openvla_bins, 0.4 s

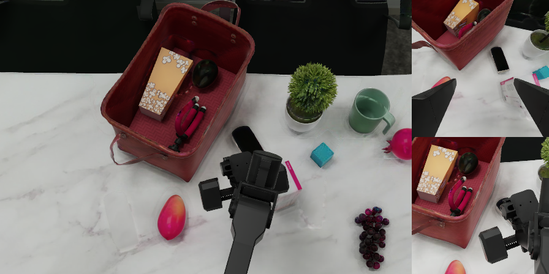R 70 89 1359, -15 -25 96, 97 -23 9, 86. Camera 1504, 0 -39 -92

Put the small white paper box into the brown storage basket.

190 116 162 121 129 128 255
